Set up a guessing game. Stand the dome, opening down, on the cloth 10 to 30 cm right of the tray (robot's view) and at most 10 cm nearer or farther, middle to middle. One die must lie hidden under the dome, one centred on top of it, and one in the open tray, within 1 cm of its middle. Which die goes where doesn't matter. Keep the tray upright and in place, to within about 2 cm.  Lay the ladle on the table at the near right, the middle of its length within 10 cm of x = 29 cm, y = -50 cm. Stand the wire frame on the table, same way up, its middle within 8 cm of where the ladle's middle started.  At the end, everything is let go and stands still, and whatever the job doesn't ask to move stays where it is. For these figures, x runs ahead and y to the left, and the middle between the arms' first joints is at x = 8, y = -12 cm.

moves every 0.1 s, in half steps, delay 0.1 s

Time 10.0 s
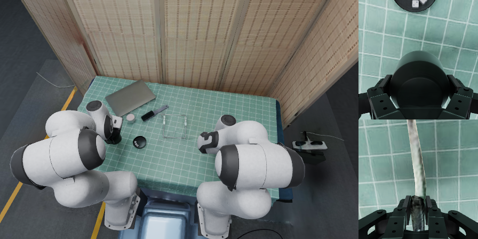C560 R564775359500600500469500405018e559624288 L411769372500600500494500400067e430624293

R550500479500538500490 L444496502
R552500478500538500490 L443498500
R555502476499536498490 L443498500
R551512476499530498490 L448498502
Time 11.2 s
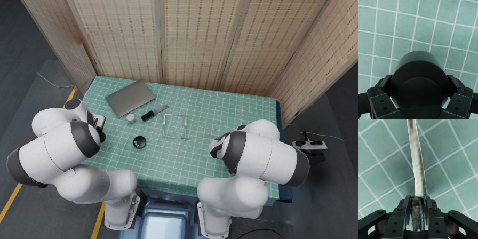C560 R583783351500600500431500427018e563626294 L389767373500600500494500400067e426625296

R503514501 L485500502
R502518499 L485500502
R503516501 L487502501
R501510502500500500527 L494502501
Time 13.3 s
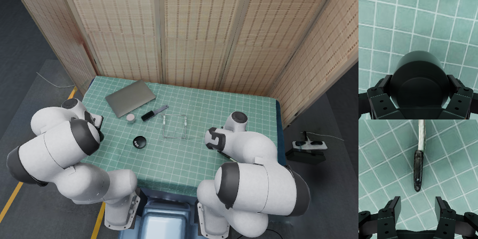C560 R571765360500600501439501421045e557624274 L386767373500600500494500400067e425625298

R446486538498488501500
R445494541498488501500
R447496540499486498500
R447496540499486498500
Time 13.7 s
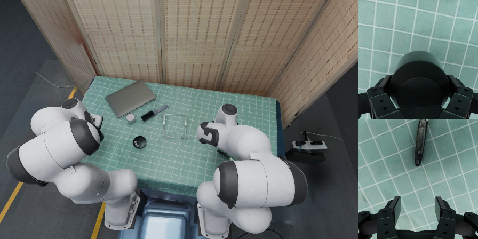C560 R560762367500600500447500415045e557624278 L386767373500600500494500400067e425625298

R447496540500486500500
R448498541498486501500
R448498541498486501500
R445496541499486498500
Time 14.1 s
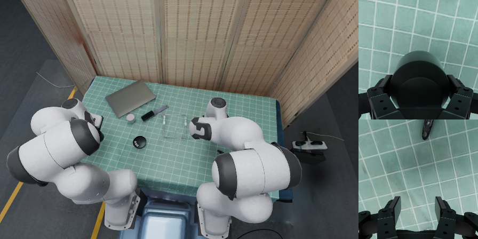C560 R548761376500600500457500410045e556624286 L386767373500600500494500400067e425625298

R447494540499486498500
R448496539499486498500
R449496540499484498500
R448498541499484498500
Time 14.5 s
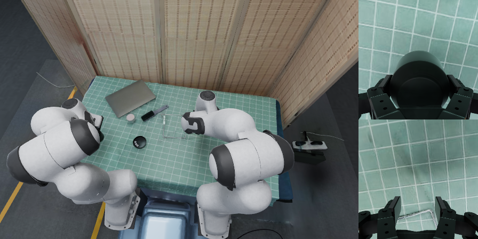C560 R537761384500600500468500405045e554625294 L386767373500600500494500400067e425625298

R447496540499486498500
R448496541500486500500
R449496540500486500500
R448496541497486499500
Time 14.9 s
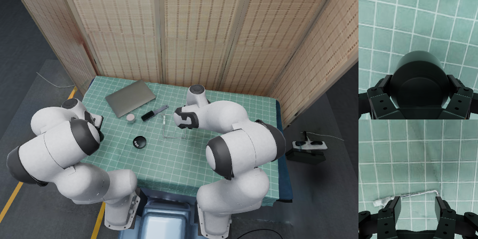C560 R525760392500600501479501402045e552627302 L386767373500600500494500400067e425625298

R448496541499488498500
R447496544499488498500
R449496540499488498500
R455496537499490498500
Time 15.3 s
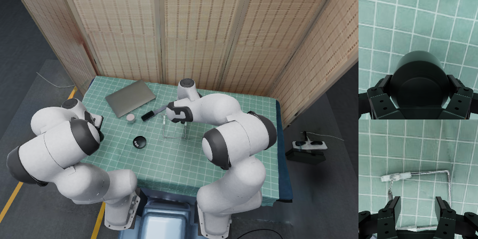C560 R514759401499600500488500401045e550630310 L386767373500600500494500400067e425625298

R461494533499492498500
R470498524
R485498513
R488498511502498499500
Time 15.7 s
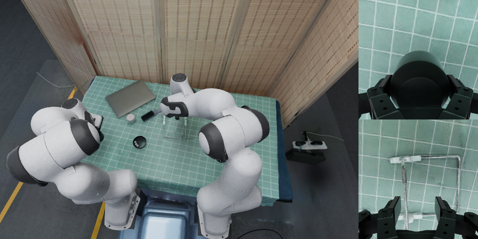C560 R506759407500600499493499400045e548633316 L386767373500600500494500400067e425625298

R488498511502496499500
R483498514
R487500514
R493498511499498498500
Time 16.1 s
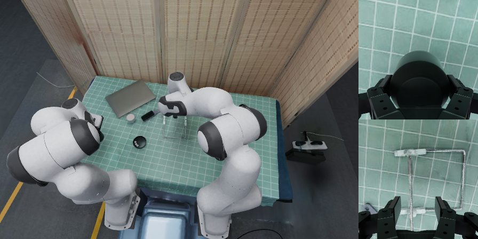C560 R502759409499600500495500400045e547634318 L386767373500600500494500400067e425625298

R492496509
R489498509
R492498509499498498500
R497498506
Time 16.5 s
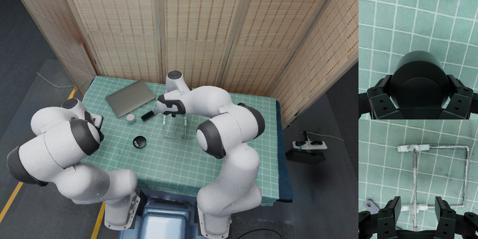C560 R500759411499600500497500400045e547635320 L386767373500600500494500400067e425625298

hold
hold
hold
hold
